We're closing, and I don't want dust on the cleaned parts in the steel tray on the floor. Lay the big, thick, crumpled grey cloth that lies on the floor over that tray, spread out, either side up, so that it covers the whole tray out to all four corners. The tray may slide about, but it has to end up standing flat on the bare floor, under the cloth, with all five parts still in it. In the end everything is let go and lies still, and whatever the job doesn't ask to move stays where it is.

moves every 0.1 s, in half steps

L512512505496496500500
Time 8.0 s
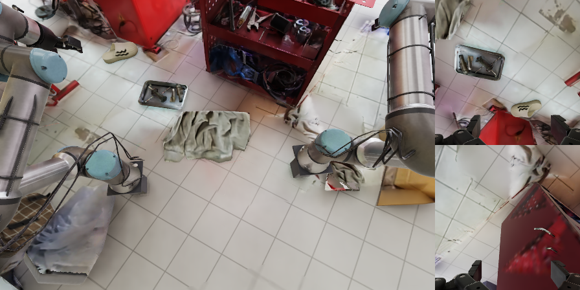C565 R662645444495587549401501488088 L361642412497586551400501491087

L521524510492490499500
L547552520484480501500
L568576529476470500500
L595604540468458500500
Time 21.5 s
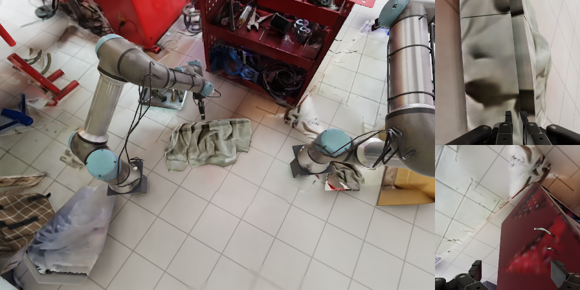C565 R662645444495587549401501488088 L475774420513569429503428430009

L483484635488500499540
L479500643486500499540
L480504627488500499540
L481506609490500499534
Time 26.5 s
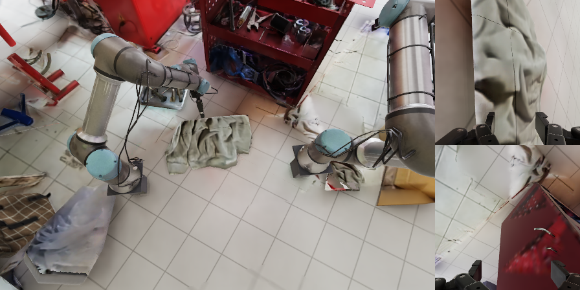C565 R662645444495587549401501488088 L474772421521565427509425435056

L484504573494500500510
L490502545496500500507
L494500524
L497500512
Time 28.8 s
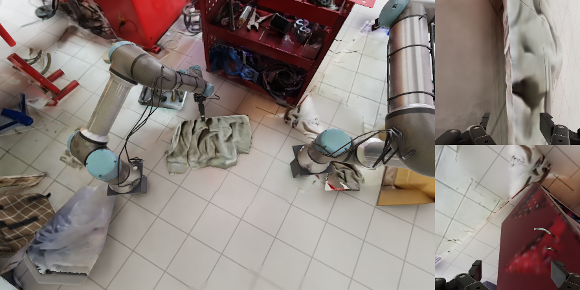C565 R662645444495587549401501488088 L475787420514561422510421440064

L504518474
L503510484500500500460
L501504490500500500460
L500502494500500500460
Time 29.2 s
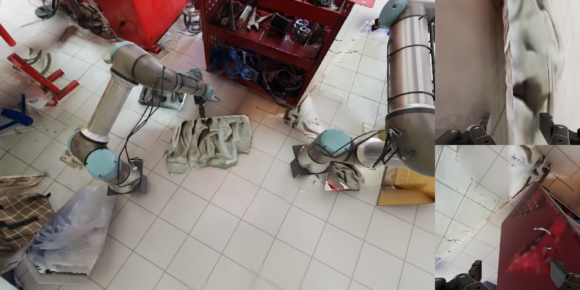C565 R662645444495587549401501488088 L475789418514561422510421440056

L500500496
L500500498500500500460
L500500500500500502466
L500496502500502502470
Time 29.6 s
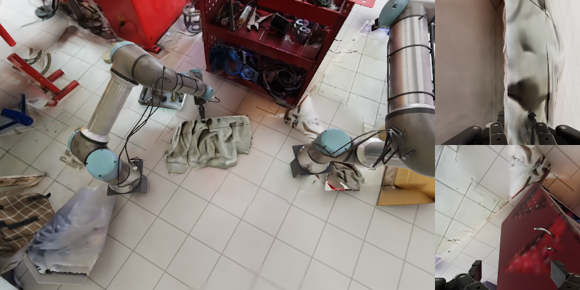C565 R662645444495587549401501488088 L475789417514561422510421440030

L500496502500502502470
L500496502500502500470
L500496504
L500498504
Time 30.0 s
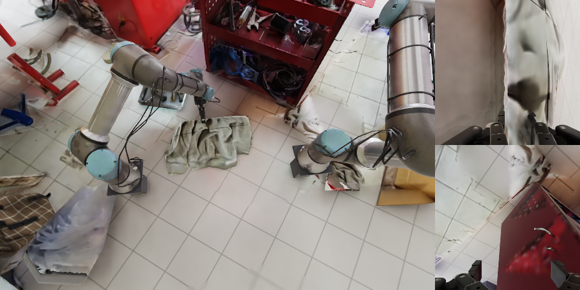C565 R662645444495587549401501488088 L475789417513561422510420440029

L500498504
L500498504
L500498504
hold
hold
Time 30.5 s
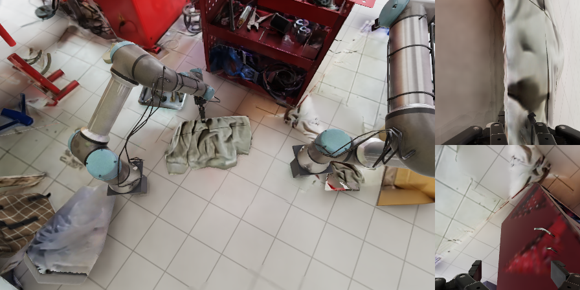C565 R662645444495587549401501488088 L475789418513561422510421440029

hold
hold
hold
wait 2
L500500498500500500516
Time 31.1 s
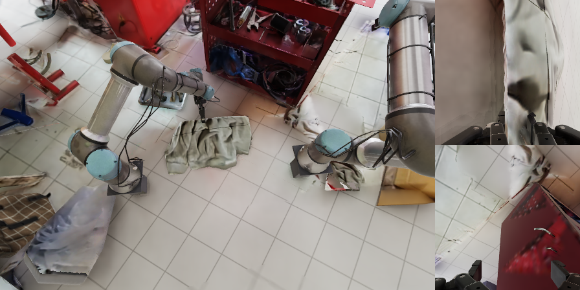C565 R662645444495587549401501488088 L475789418513561422510421440029

L500500498500500500516
L500500498500500500516
L500500498500500500516
L500498498500500500511
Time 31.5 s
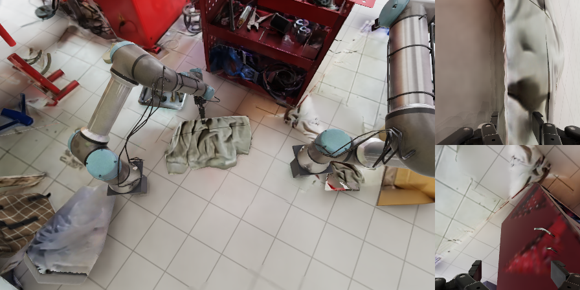C565 R662645444495587549401501488088 L475789418513561422510421440045

hold
hold
hold
hold
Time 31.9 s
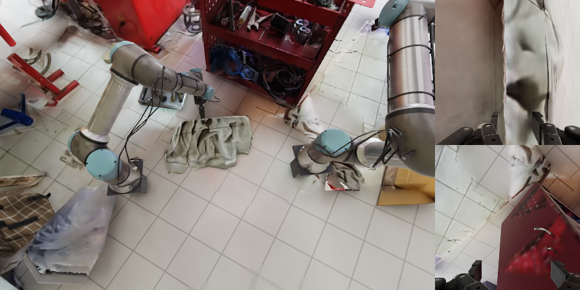C565 R662645444495587549401501488088 L475789418513561422510421440044

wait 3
L500500504
L500498506
L500498506
L500498506
L498500504500500500460
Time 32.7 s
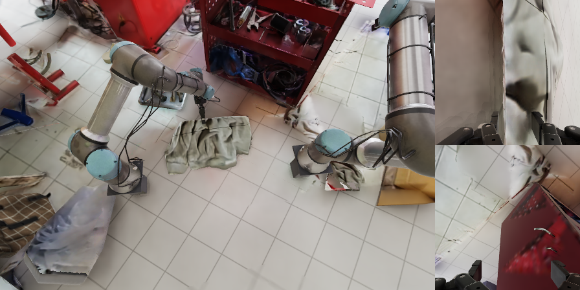C565 R662645444495587549401501488088 L475788418513561422510421440044

L498500504500500500460
L498500502500500500460
hold
L500502500500500500471
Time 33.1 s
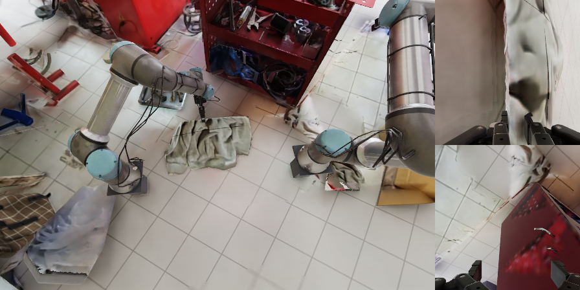C565 R662645444495587549401501488088 L475788418513561422510421440022

L500502500500500500478
L500502498500500500478
L500502498500500500478
hold
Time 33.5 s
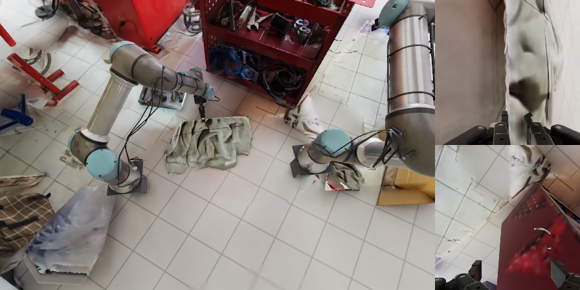C565 R662645444495587549401501488088 L475788418514561422509421440021

hold
hold
hold
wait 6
L500500500494500500490
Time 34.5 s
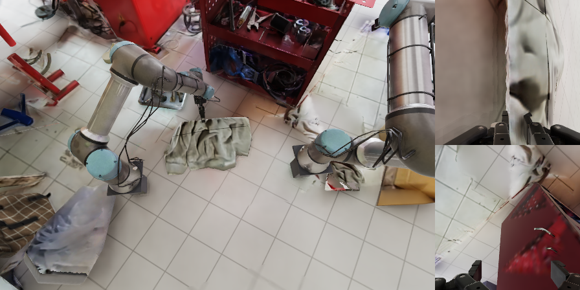C565 R662645444495587549401501488088 L475788418513561422510421440020

L500500500488500499490
L500500502474500496490
L500500502464500493490
L500490502458500493490
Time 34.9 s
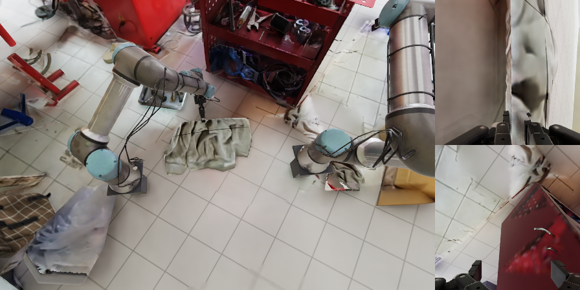C565 R662645444495587549401501488088 L475789418514553416509415448018

L502478500456500493482
L502460500462498493482
L502446500468498494482
L502426500478498496490
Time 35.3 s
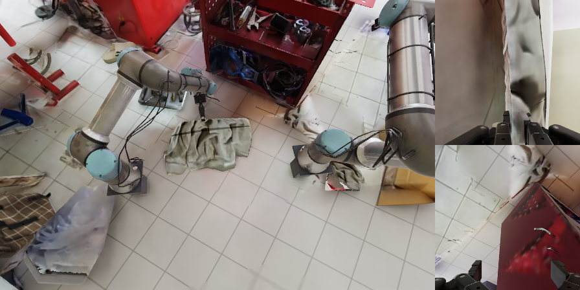C565 R662645444495587549401501488088 L475785417515538409506408462017

L502410498486498497490
L500426500492500497490
L502442502
L502464504
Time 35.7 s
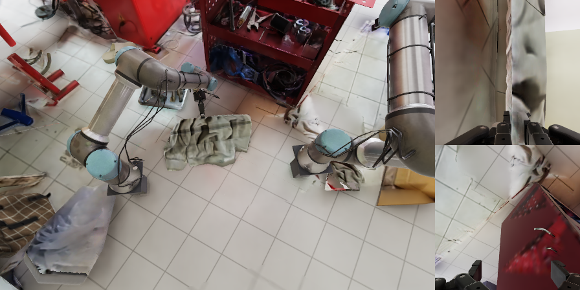C565 R662645444495587549401501488088 L475777417516534407506406467017

L500480504
L500488504
L502492504
L502496504
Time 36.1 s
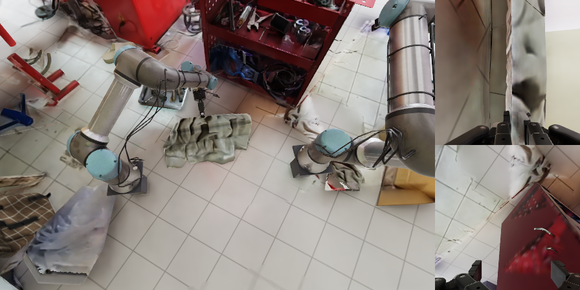C565 R662645444495587549401501488088 L475775417516533407505406467017

hold
hold
hold
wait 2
L500474496
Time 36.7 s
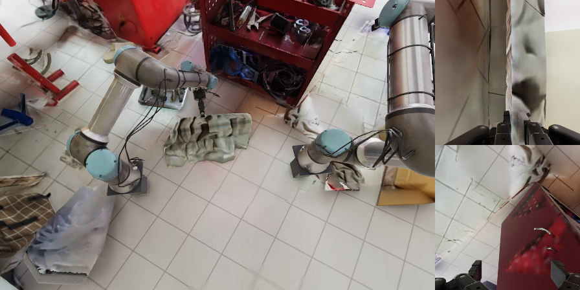C565 R662645444495587549401501488088 L475774417516534407505406467017

L498444494
L499414490
L499394486502500502490
L501386482
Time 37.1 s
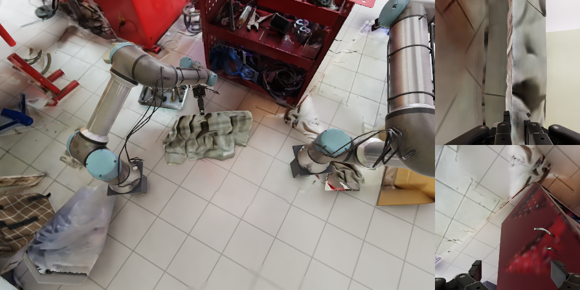C565 R662645444495587549401501488088 L475767417516534407505406466017

L502380478504500502490
L504366470508500503490
L505352462510500503490
L506338452514500503490
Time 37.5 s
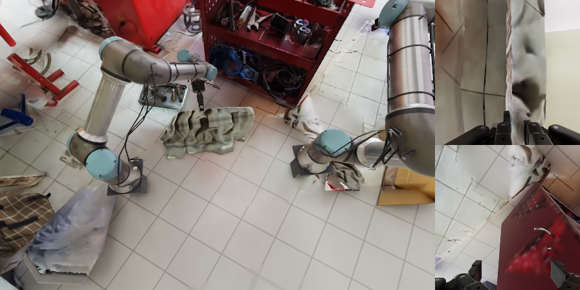C565 R662645444495587549401501488088 L476750414516537408506407463017

L506328444516500503490
L502332446518504503490
L500338448518508503490
L487360465516518501490
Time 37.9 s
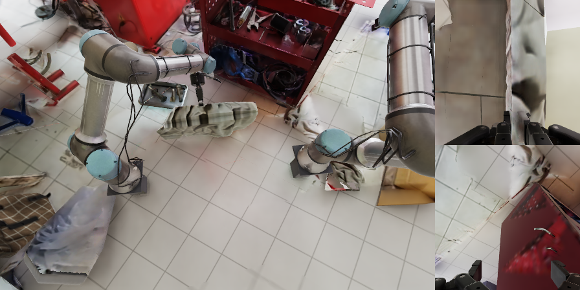C565 R662645444495587549401501488088 L477730408514544411506410457016

L478378478514528501490
L462408503510542501490
L450432526508554501490
L436454545504566500490
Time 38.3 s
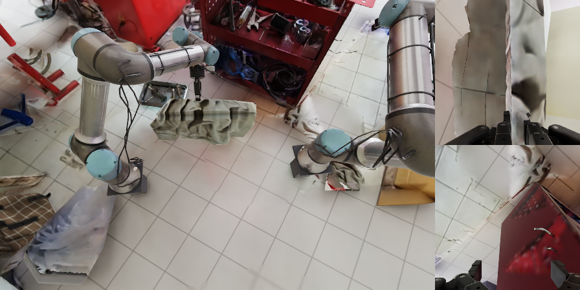C565 R662645444495587549401501488088 L473718408500548412500412452016

L429470559502572500490
L423482566500578502490
L422486572500580502490
L420490574500582502490
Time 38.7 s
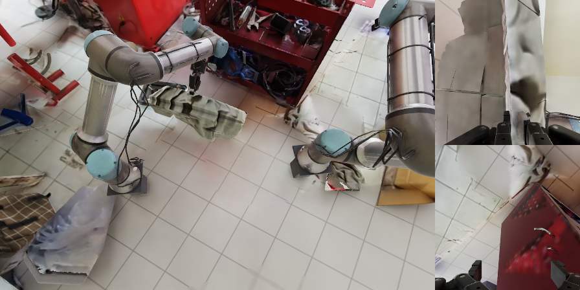C565 R662645444495587549401501488088 L464715416473549417485413453016

L422490576498582502490
L422492578498582502490
L423494582498582502490
L423494584498582502490
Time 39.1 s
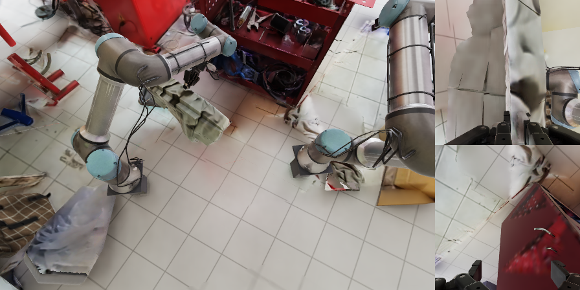C565 R662645444495587549401501488088 L454714425447549431470413461016

L425496586500582500490
L427496587500582500490
L427496587500582500490
L427494587500582502490
